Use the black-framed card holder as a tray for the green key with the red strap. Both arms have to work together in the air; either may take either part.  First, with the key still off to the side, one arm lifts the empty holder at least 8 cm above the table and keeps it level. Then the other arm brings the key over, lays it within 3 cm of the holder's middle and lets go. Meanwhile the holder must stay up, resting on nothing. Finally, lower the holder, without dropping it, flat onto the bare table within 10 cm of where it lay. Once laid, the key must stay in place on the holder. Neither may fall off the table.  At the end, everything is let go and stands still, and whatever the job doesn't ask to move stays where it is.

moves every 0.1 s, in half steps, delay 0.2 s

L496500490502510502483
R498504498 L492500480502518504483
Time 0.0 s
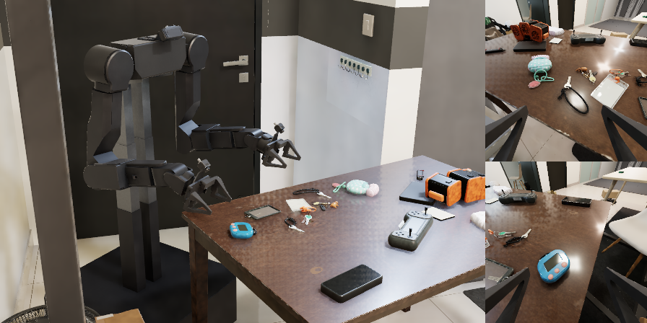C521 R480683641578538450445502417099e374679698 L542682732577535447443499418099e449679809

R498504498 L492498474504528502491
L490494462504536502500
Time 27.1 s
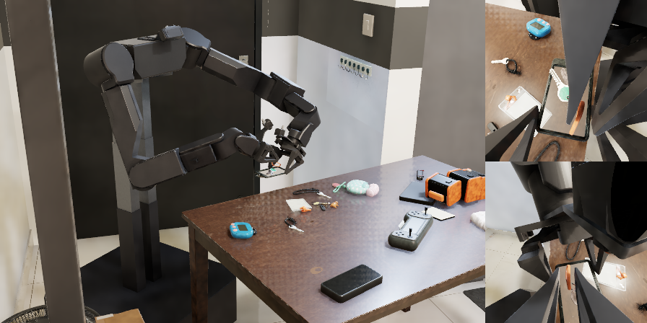C521 R525671711575555536544500410020e417670675 L526679706451571449428499569070e532620796

R456392476502500492500
R446382461500502490506
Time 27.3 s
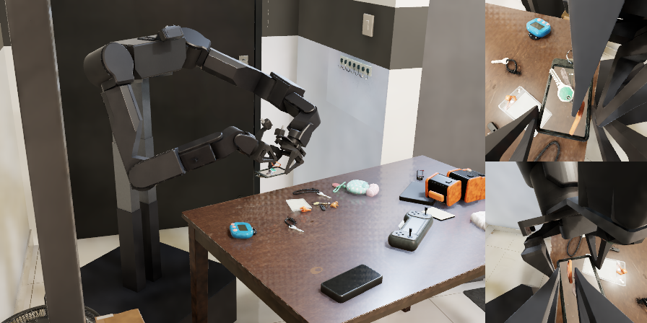C521 R521668711573557538545501411020e416670674 L526679706451571449428499569070e532620796

R442386459500502490506
R448396465500502490505
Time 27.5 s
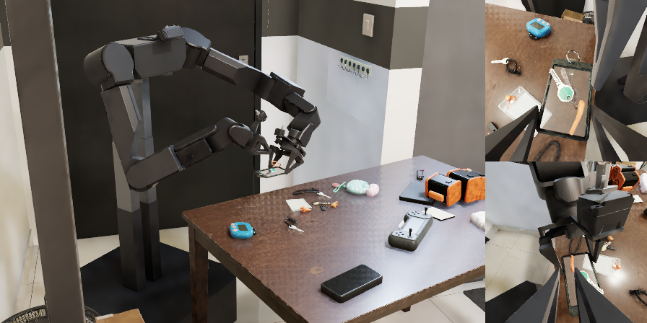C521 R517661709573557538545502411021e415670673 L526679706451571449428499569070e532620796

R456404468498502490500
R476436482498502490500e496482464
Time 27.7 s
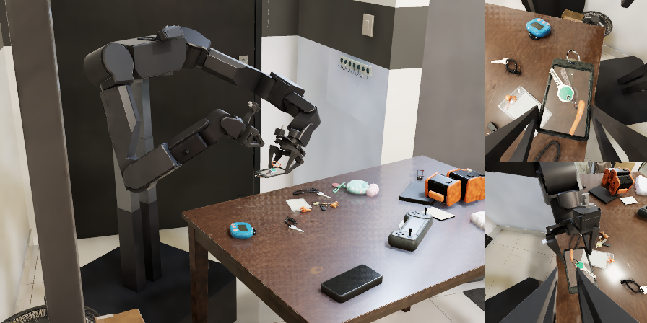C521 R510652705573557538545502411025e412669670 L526679706451571449428499569070e532620796

R494460490498502490500e498486472
R498484498
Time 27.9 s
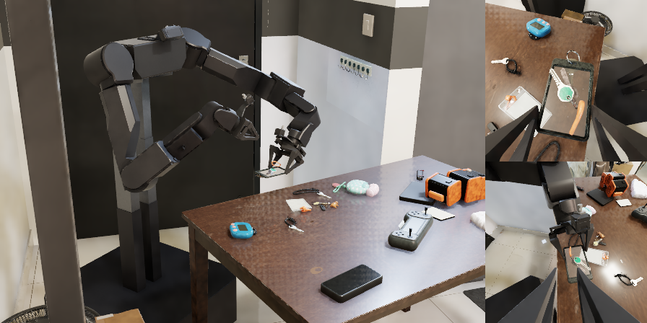C521 R507645703575555537543502410026e412668667 L526679706451571449428499569070e532620796

R500486508
R500486506
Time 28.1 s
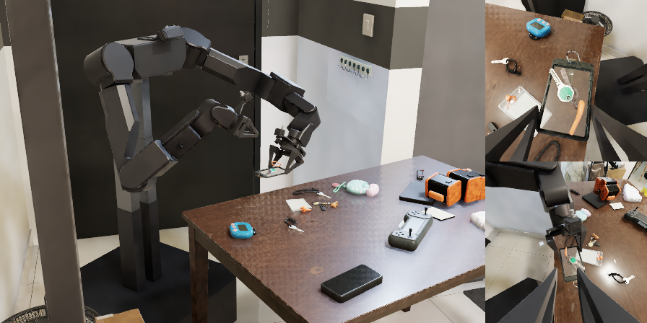C521 R507645701575555536543500410026e411667665 L526679706451571449428499569070e532620796

R500486506
R500486504
R500490504
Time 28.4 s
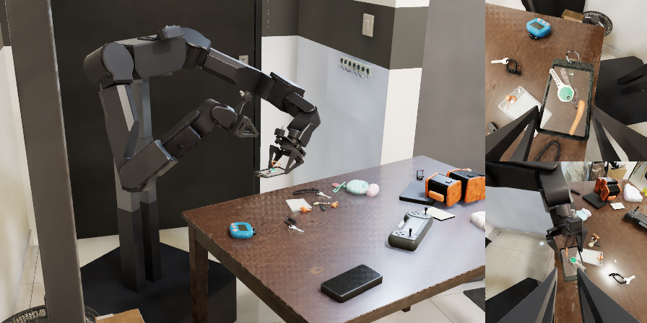C521 R507645702575555536543500410026e411667665 L526679706451571449428499569070e532620796

R500494504
R500498504
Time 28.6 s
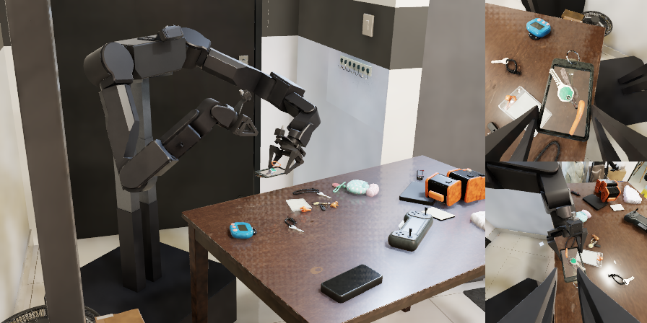C521 R507644702576554536543500410026e412667665 L526679706451571449428499569070e532620796

R502498502
L496502490
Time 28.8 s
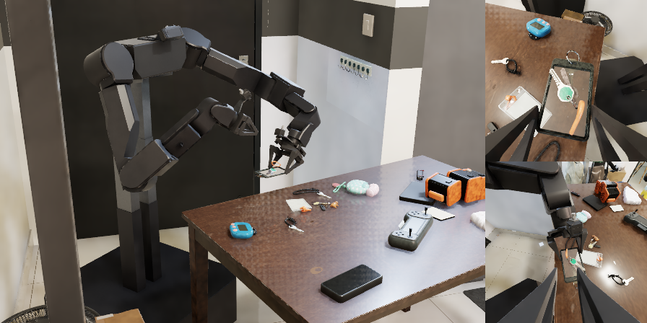C521 R507644702576554536543500410026e412667665 L526679706451571449428499569070e532620796

L492506478
L486510464
L479514448
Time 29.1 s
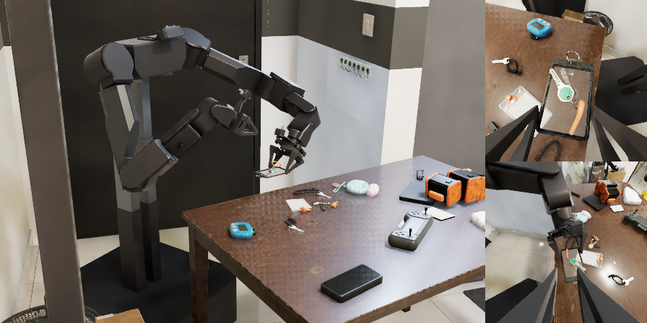C521 R507644702576554536544500410026e412667665 L526679706451571449427500569070e532620795

L479518444
L482522450
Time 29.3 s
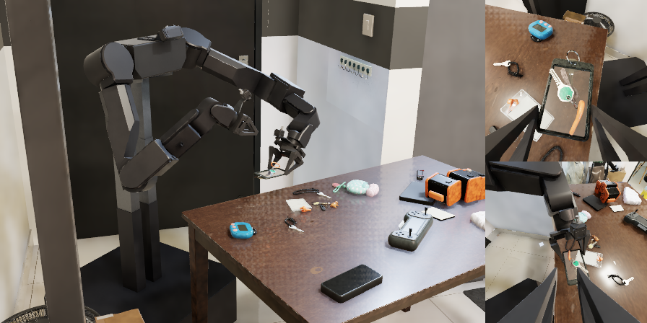C521 R507644702576554536544500410026e412667665 L524679701451570448428500569070e531621792

L486528456
L484532456
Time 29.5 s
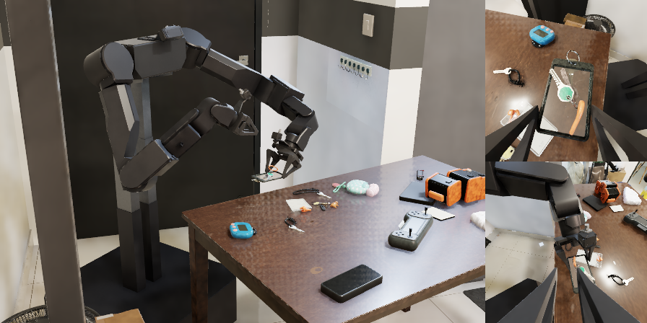C521 R507643702576554536544500410026e412667665 L523681696451570448428500569070e531623787

L482536456
L480540458
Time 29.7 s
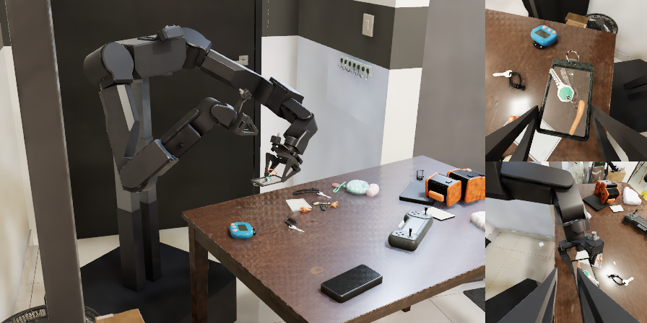C521 R507643702576554536544500410026e412667665 L522683692451570448427501569070e530624783

L482544464
L484548468
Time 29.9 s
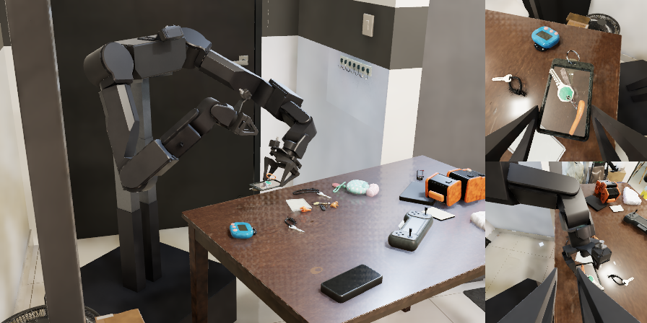C521 R507643702576554536544500410026e412667665 L520685687451570448428501569070e529625779

L484554472
L482560476506498502490
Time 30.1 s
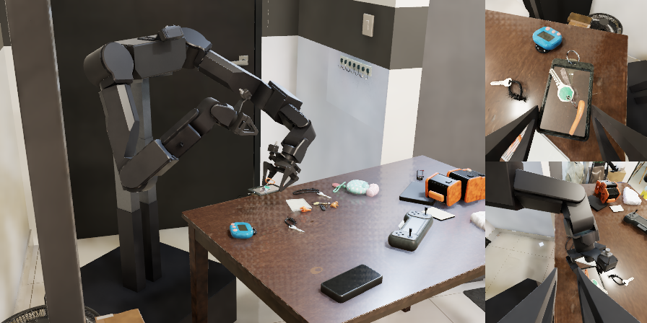C521 R507643702576554536544500410026e412667665 L520688684452570447428502569070e528626774

L482564484506498502490
L482568490
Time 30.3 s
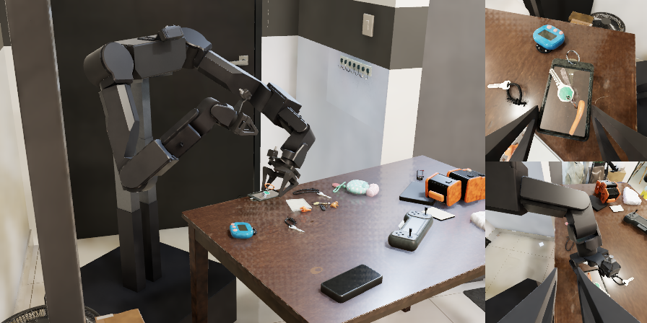C521 R507643702576554536544500410026e412667665 L519692681452570447427502569070e527627770

L486564498506498504490
L488558500506498502490
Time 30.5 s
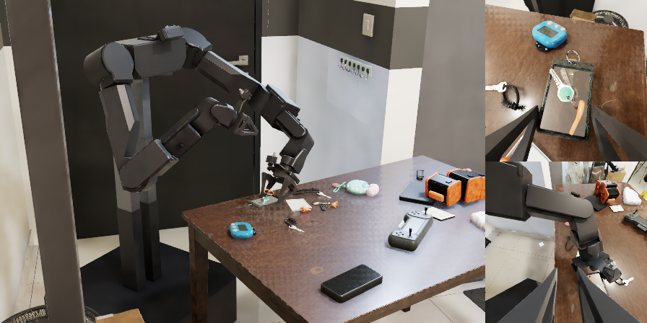C521 R507643702576554536544500410026e412667665 L519695679452570447428502569070e526627768

L490544502
L488536504
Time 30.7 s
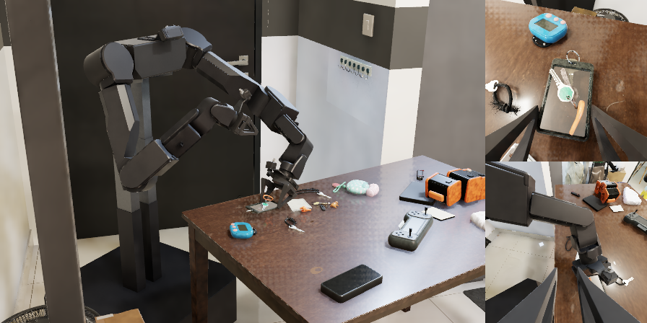C521 R507643702576554536544500410026e412667665 L519700678452570447427502568070e524628764

L488526504502500502518
L488522504504500504518
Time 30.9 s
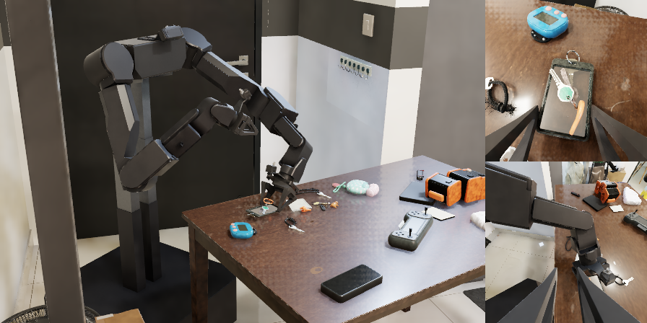C521 R507643702576554536544500410026e412667665 L519702678452571447427502568070e524629763

L486520506504502504514
L488520506
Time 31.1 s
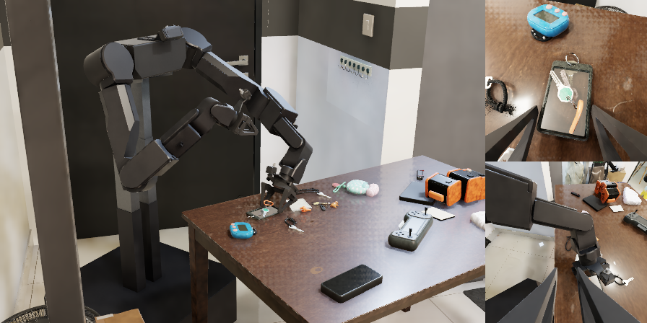C521 R507643702576554536544500410026e412667665 L519702678452570447426502568085e523629763

L490516504
L490514504
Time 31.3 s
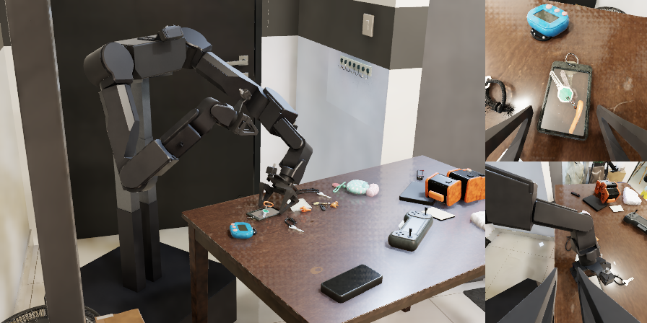C521 R507643702576554536544500410026e412667665 L518703678452570447427501568086e523629762

L490512504
L494492506
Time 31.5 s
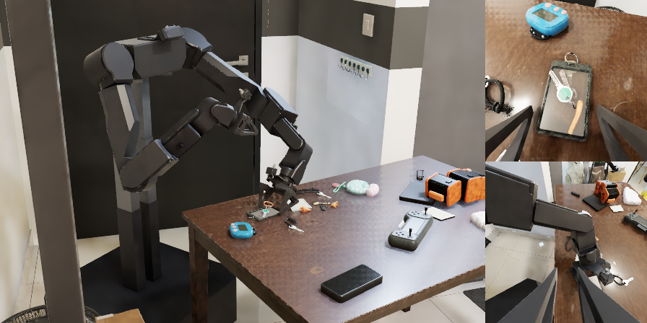C521 R507643702576554536544500410026e412667665 L518703678452570448427501568086e523629762

L500474508
L514446518
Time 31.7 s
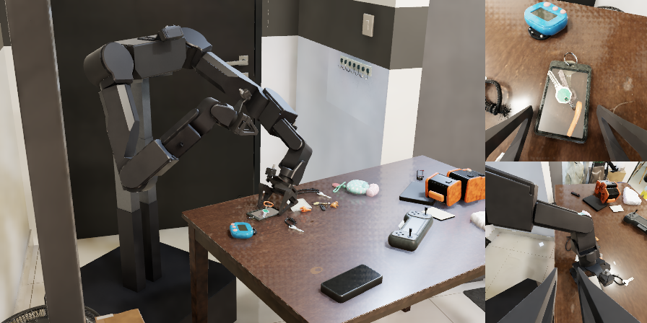C521 R507643702576554536544500410026e412667665 L518704679452571449427500568086e523629762

L530424528
L544418528494498498500e527482562
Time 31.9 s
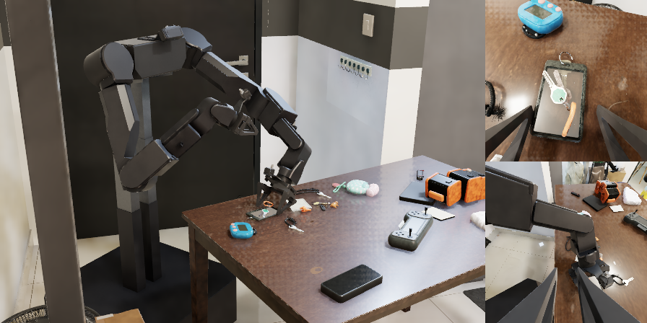C521 R507643702576554536544500410026e412667665 L516702681450572452428497570086e524629765

L542422520494498496500
L526440498490498498500
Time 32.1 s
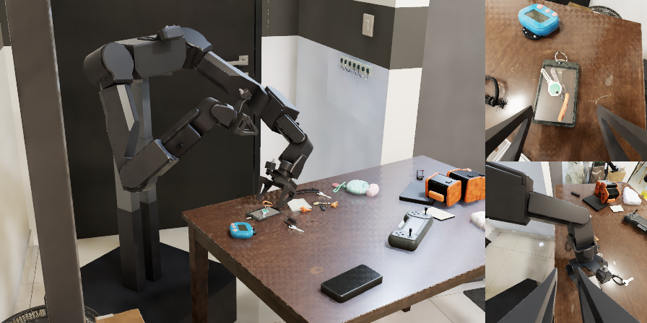C521 R507643702576554536544500410026e412667665 L519697686450573453428496569086e526628770

L516462494492502496500
L514474492494500496500
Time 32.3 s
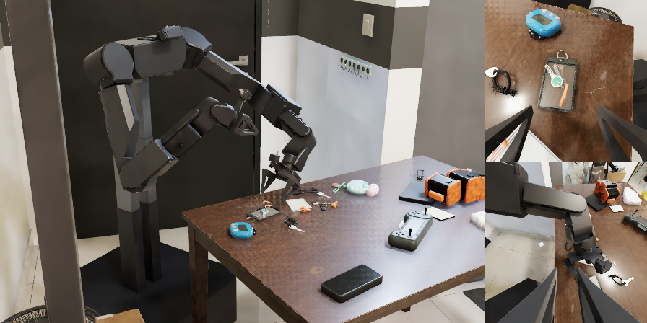C521 R507643702576554536544500410026e412667665 L520693687450571451427496568086e527628773

L516474492496500496500
L516474492
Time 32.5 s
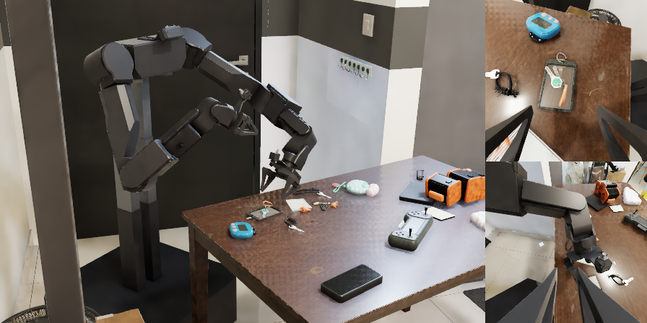C521 R507643702576554536544500410026e412667665 L520693687450571451428497569086e527628773

L516474492494498496500
L514478492
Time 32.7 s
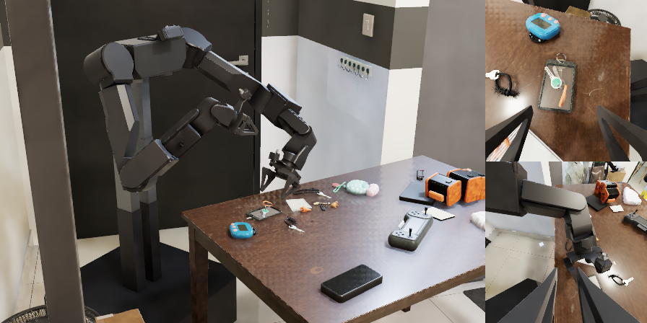C521 R507643702576554536544500410026e412667665 L521692686450571451428497569086e527627773

L508488498
L504496500
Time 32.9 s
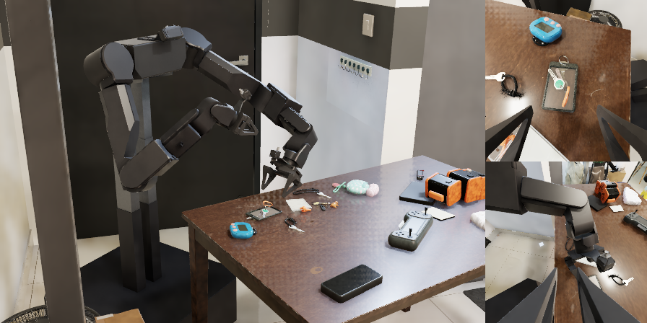C521 R507643702576554536544500410026e412667665 L522690686451571449427499569086e528627774

L502496500
hold
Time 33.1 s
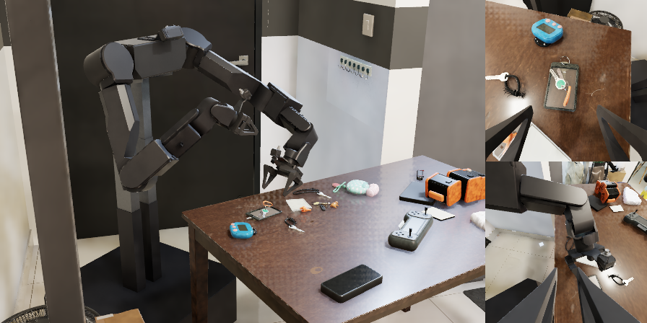C521 R507643702576554536544500410026e412667665 L522690686451571449427499569086e528626774

hold
hold
hold
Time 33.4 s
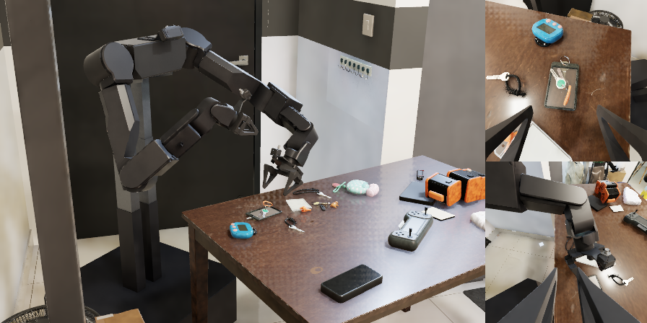C521 R507643702576554536544500410026e412667665 L522690686451571449427499569086e528626774

hold
hold
